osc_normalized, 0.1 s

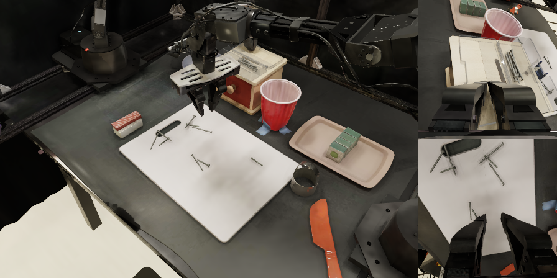R -33 21 113, -1 4 -100, 96 -27 -2, 21. L 242 98 124, -42 -70 -58, -90 25 35, 0. Camera -473 -381 619, 52 47 -71, 67 -75 0

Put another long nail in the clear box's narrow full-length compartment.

[-0.058, -0.016, -0.052, -0.008, 0.002, -0.015, 0.32, 0.006, -0.001, 0.000, 0.000, 0.000, 0.000, 1.00]
